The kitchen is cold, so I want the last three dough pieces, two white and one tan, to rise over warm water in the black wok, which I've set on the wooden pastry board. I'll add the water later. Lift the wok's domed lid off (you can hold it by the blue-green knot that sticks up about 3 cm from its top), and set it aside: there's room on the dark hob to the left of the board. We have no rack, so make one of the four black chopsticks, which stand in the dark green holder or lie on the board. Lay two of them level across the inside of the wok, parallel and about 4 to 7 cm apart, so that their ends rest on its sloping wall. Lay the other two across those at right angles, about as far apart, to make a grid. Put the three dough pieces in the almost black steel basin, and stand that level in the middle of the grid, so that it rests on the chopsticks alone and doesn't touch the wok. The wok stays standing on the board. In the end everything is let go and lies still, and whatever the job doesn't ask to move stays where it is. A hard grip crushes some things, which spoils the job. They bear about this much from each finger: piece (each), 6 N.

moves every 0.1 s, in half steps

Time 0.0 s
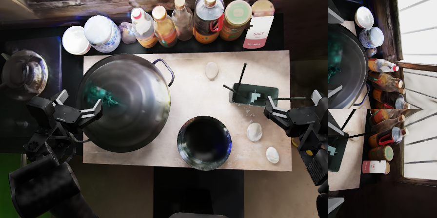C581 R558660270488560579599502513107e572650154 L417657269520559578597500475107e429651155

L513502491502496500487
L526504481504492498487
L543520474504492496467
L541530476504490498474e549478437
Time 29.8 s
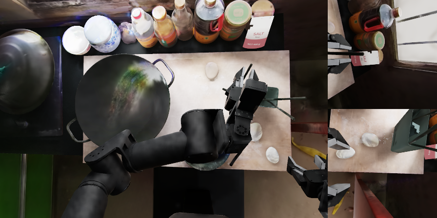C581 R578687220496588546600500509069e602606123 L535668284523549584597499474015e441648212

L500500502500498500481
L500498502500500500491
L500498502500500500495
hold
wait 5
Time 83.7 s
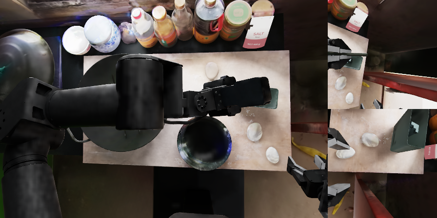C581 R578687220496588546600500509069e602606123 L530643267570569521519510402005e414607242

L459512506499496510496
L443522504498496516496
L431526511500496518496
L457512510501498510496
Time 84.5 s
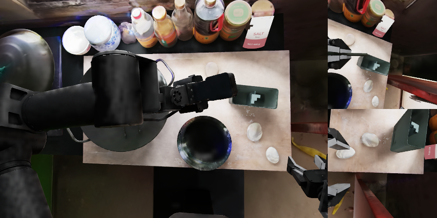C581 R578687220496588546600500509069e602606123 L509652269553582520521510403005e406603239

L457514508499498510496
L443520508500498516496
L433524509500496520496
L457514508499498512496
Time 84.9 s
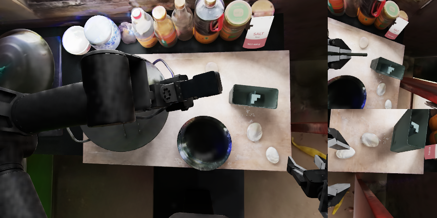C581 R578687220496588546600500509069e602606123 L498657269544588519522511403005e402601238

L457514508499498510496
L441522510499496514496e479468494
L431526509498496518496e477464494
L455512511501498512496
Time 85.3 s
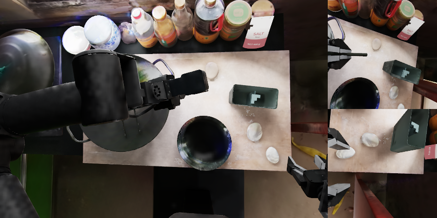C581 R578687220496588546600500509069e602606123 L488662270535592518522511403005e398597236

L455512511501498512496
L441520510498498516496
L431526511498496520496
L455516507501496512496
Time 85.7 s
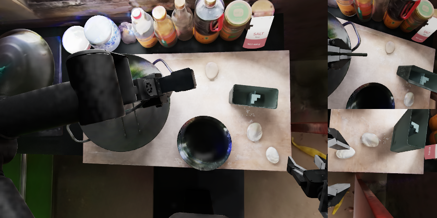C581 R578687220496588546600500509069e602606123 L476666272525595517523512403005e396594235

L457514508499498512496e490472497
L441520510498498516496e490466497
L428522515500496518496
L455514509501496512496
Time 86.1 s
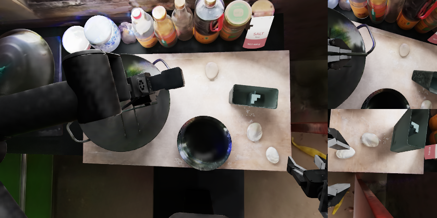C581 R578687220496588546600500509069e602606123 L466671273515598516523512404005e394590234

L457516508499498512496
L445522510498498516496e496478500
L431526509498496518496e494476499
L455512509501498512496
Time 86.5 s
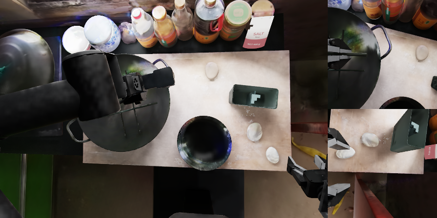C581 R578687220496588546600500509069e602606123 L455676273504599514524513404005e394588234

L465526508499498508496
L463546508499498510497
L457558504499498512496
L476566498497500506496
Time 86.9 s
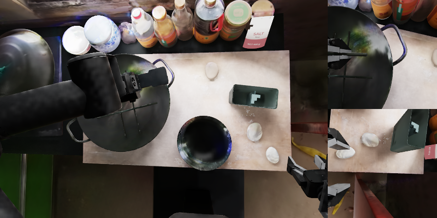C581 R578687220496588546600500509069e602606123 L447685275497599514524514404005e394590234

L492564497
L496556496
L498546496
L500530498
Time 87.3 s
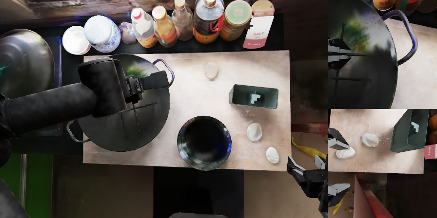C581 R578687220496588546600500509069e602606123 L447695275497599513524513404005e395594234

L502524500e511506507
L502522502
L498520502
L499514506
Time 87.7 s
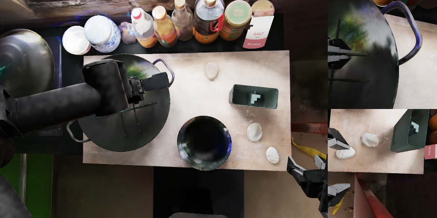C581 R578687220496588546600500509069e602606123 L447699275497599513524513404005e397596235

L500514502
L502512502
L502512500
L502512500
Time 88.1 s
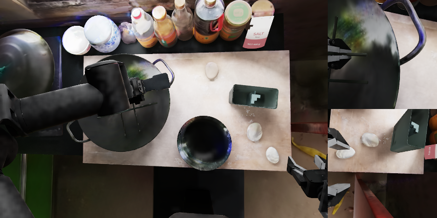C581 R578687220496588546600500509069e602606123 L447702275497599513524513404005e397597235

L500512502
L500506502
hold
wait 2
L502504502
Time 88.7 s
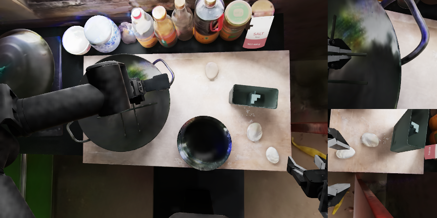C581 R578687220496588546600500509069e602606123 L447703275497599513524513404005e398598235

L502510502
L500510500
L500508500
L500508502
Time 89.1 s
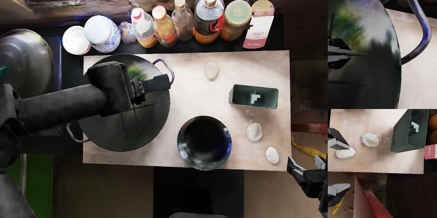C581 R578687220496588546600500509069e602606123 L447705275497599513524513404005e398598235

L500508502
L498508500
L500504500502500502517
L500502500502500502517
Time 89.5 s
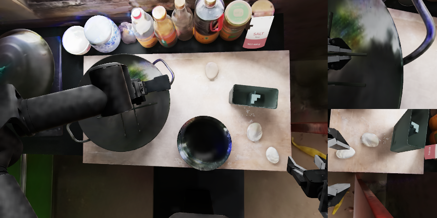C581 R578687220496588546600500509069e602606123 L446706275496599513524514404012e398599235

L502500500500500500512
hold
hold
hold
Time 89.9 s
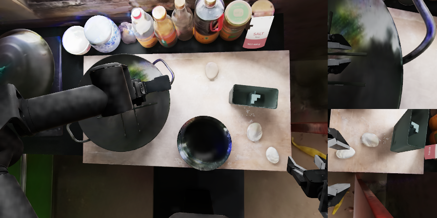C581 R578687220496588546600500509069e602607123 L446706275496599513524514404019e398599235

hold
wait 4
R480514514498506500500 L500474496
R463528526494512499500 L501450492
R448532541494514503500 L503432494500498498500
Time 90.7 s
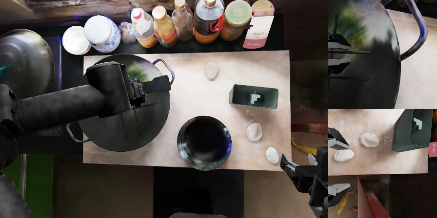C581 R574691222500590543600499503069e599616127 L447700273497599512524512404019e397597235

R447530549496514504500 L502428496
R444532553496516504500 L502428496502496498500
R460520536498510504500 L502452498
R458520536498510504500 L500470498501490494500
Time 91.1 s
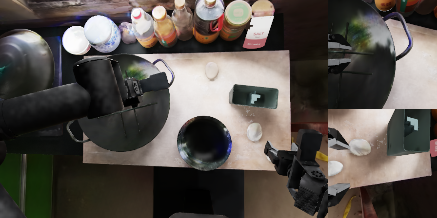C581 R566697230503592539600500493069e590634136 L448689272498599512528512405019e394592233

R456530536494514501500 L499478490497484490500
R441534544494514503500e462556560 L497480490497482488500
R460522532496510502500e491530545 L499488492497488492500
R463522530496508502500 L499496492495482489500
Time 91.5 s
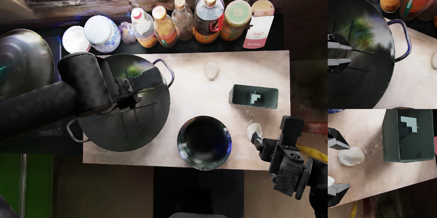C581 R558703236506594534599499484069e583643145 L448685270505599509539507408019e390592229

R456530534494514501500 L501498486494472483500
R463518526496508504500 L495500485494468481505e471500467
R485504512e516502518 L495500485494470481505e471500465
Re533492507 L493500487494470481500
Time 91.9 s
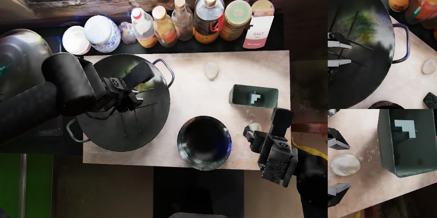C581 R553706240507595532598500479069e579647150 L449684267518598507558495419023e385593223

L495500485492468481500
L494500483492468481500
L495500485494468481500
L494500483492468481500
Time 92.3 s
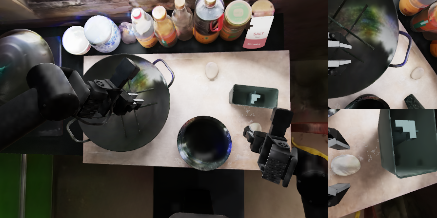C581 R553706240507595532598500479069e581647151 L449683264531595507574481435024e380593215

Re522494502 L496502479492470481500
Re524492502 L496502481492470483505
L496502479492470481505
L498500482492470481505
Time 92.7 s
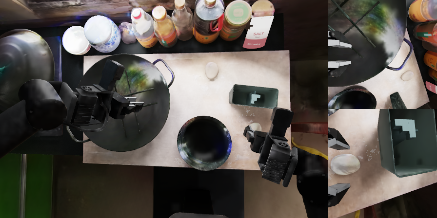C581 R553706240507595532598500479069e583646151 L450683262543590511582467454028e375593207

L496500478490470481500
L498500480492470481500
L496502478492470481500
L499504474490470481500
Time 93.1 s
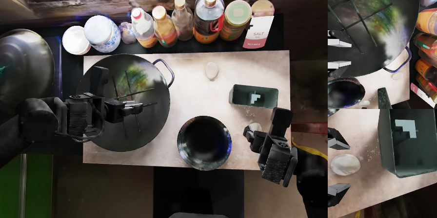C581 R553706240507595532598500479069e584646151 L450682259552583517584452475030e372592198

L498502476490470481500
L498502476490470481500
Re512496501 L498504476492472483500
Re512496501 L498504480495484489500
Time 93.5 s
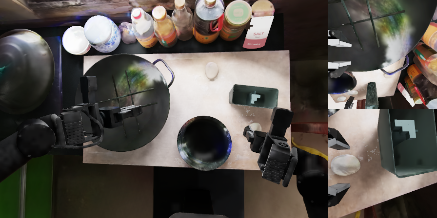C581 R553706240507595532598500479069e585646152 L450681256559577525580441494030e370590191

L500502480493486489505
L502500484493480487505
L500504482493482489500
L502502482493484489500
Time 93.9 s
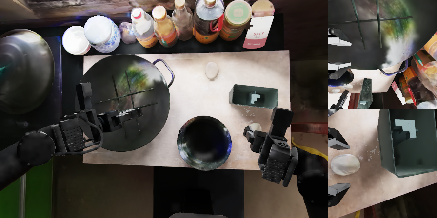C581 R553706240507595532598500479069e585645152 L450681254562573530575434507035e370589188

L501500486495482487500
L501502486497490494500
L499506488
L501502494
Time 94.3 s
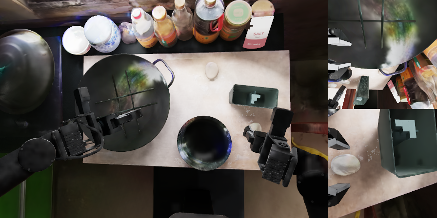C581 R553706240507595532598500479069e585645152 L450681253563571533572431512035e369589186

L500502496
L500502496
L500502496
L500502496
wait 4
R496516500500496500500
R494530499500492500500
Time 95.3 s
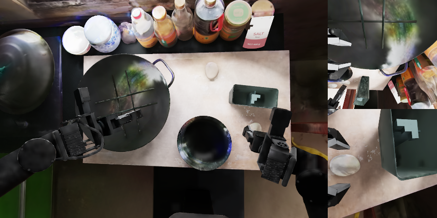C581 R552708240506595532598500481069e586645152 L450681253563571533572431512035e369589186

R494530497500492500500
R498524500
R498520500
R500516500
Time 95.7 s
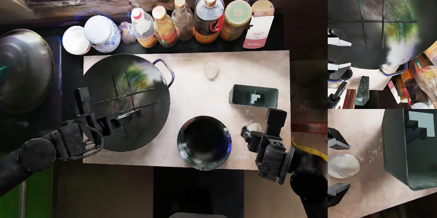C581 R552713240505595532599500484069e587645153 L450681253563571533572431512035e369589186

R500514500
R500514500
R498514500
R498512500
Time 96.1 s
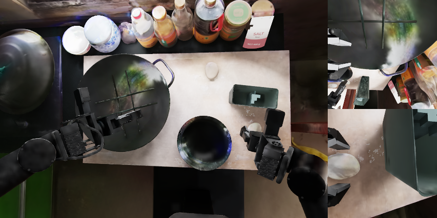C581 R552716239505595532599500484069e587645153 L450681253563571533572431512035e369589186

R500506500500498500495
R500502500500498500495
R500500500500500500495
R500500500500500500495
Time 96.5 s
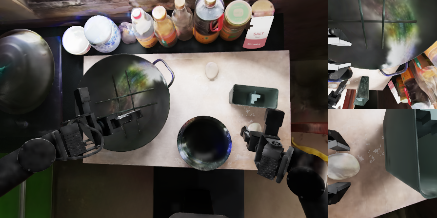C581 R552716239505595532599500484063e587645153 L450681253563571533572431512035e369589186

R500500500500500500495
R500500500500500500495
R500500500500500500495
R500500500500500500495
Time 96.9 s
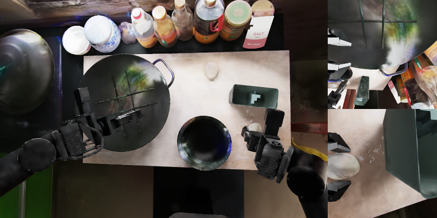C581 R552716240505595532599500484057e587645153 L450681253563571533572431512035e369589186

R500500500500500500495
R500500500500500500495
R500500500500500500495
R500500500500500500495
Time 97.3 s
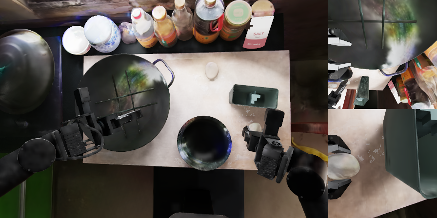C581 R552716240505595532599500484052e587645153 L450681253563571533572431512035e369589186

hold
hold
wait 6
R500474500
R500448500
